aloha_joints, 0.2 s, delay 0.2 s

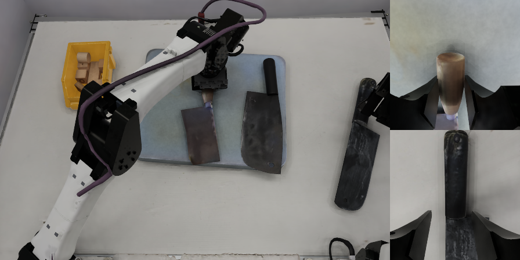R joints -20 91 43 3 -7 15, 369 -407 73, 70 -11 -70, -37 -90 -23, 56. L joints -38 147 136 -57 -18 -35, 458 -3 55, 45 6 -89, 8 -100 -3, 35. Camera 1 8 736, 43 3 -90, 1 -100 -3
[-0.658, 2.567, 2.368, -1.002, -0.319, -0.604, 0.38, -0.356, 1.582, 0.752, 0.053, -0.114, 0.266, 0.61]

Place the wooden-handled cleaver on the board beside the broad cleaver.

[-0.713, 2.574, 2.381, -0.861, -0.267, -0.479, 0.00, -0.356, 1.581, 0.745, 0.055, -0.119, 0.253, 0.61]
